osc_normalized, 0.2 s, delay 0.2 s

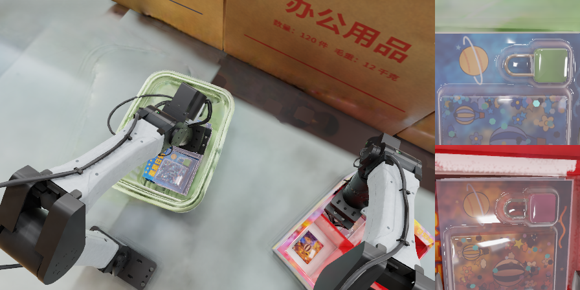R 372 -249 64, -20 -19 -96, -93 34 12, 75. L 353 197 81, 32 6 -94, 17 -99 -1, 82. Camera 147 -5 783, 30 16 -94, 48 -87 0

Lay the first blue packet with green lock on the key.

[-0.023, -0.049, 0.156, 0.037, -0.021, 0.068, -0.54, -0.035, 0.029, 0.172, 0.001, 0.021, -0.013, -0.68]
